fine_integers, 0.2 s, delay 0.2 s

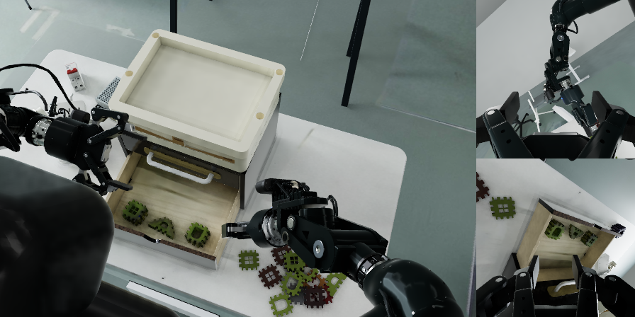R 330 -110 201, 6 55 -83, -45 76 47, 46. L 299 55 455, -2 -100 1, -82 1 -57, 88. Camera 7 -235 1115, 47 17 -86, 35 -94 0
32970,-11039,20085,-6400,27671,8076,4566,29859,5547,45499,8356,-16388,16341,8780

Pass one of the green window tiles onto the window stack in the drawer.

33041,-11230,18697,-4567,28645,7640,6054,29859,5547,45499,8343,-16382,16333,8780
